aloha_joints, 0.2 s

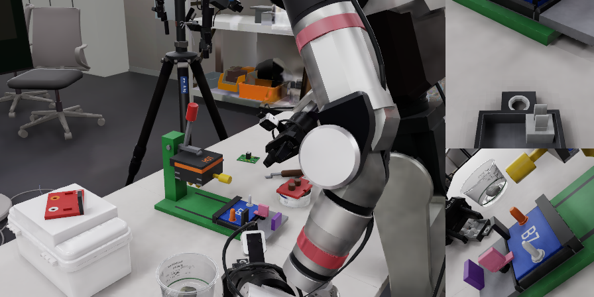R joints -34 -40 48 -42 34 -76 -12, 234 -133 104, -4 96 -26, 77 -13 -62, 40. L joints 13 14 4 -49 127 66 -115, 76 213 16, 65 -64 -42, -70 -72 1, 50. Camera -308 795 590, 56 -73 -39, -79 -61 0
[0.222, 0.239, 0.070, -0.848, 2.221, 1.155, -2.002, 0.57, -0.589, -0.690, 0.842, -0.733, 0.595, -1.322, -0.207, 0.47]

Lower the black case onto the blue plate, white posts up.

[0.320, 0.248, 0.053, -1.035, 2.202, 1.103, -2.084, 0.43, -0.589, -0.690, 0.842, -0.733, 0.595, -1.322, -0.207, 0.47]
